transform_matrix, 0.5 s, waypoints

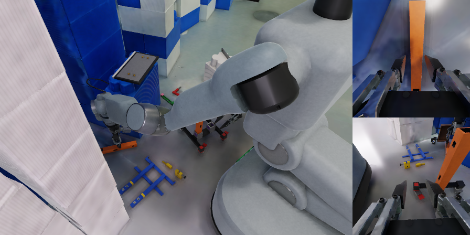R 227 -29 191, 14 86 -50, 99 -15 1, 38. L 555 341 37, 1 0 -100, -90 45 -1, 37. Camera -143 566 1000, 50 -44 -75, -66 -75 0
right matrix: 0.070 0.988 0.136 0.227 0.492 -0.152 0.857 -0.029 0.868 0.007 -0.497 0.191; gripper: 0.038
left matrix: -0.445 -0.895 0.008 0.555 -0.895 0.445 -0.005 0.341 0.001 -0.009 -1.000 0.037; gripper: 0.037

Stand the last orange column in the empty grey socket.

right matrix: 0.069 0.988 0.135 0.227 0.492 -0.152 0.857 -0.030 0.868 0.007 -0.497 0.191
left matrix: -0.443 -0.896 0.004 0.553 -0.896 0.443 -0.005 0.342 0.003 -0.006 -1.000 0.019; gripper: 0.036
